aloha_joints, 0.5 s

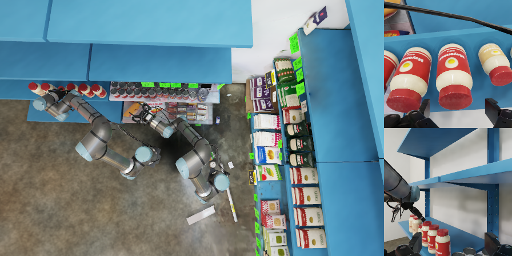R joints 145 -56 98 -222 -71 -180, 272 463 276, 28 96 0, 96 -28 0, 88. L joints 161 -62 82 -134 -123 50, 255 1012 168, 62 15 -77, -24 97 0, 80. Camera -18 -3 1656, 21 2 -98, 33 -94 5
[2.812, -1.079, 1.426, -2.341, -2.142, 0.871, 0.91, 2.526, -0.970, 1.706, -3.880, -1.234, -3.136, 1.00]

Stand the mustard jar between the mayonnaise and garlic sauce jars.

[2.848, -1.128, 1.441, -2.285, -2.156, 0.910, 1.00, 2.526, -0.970, 1.706, -3.880, -1.234, -3.136, 1.00]
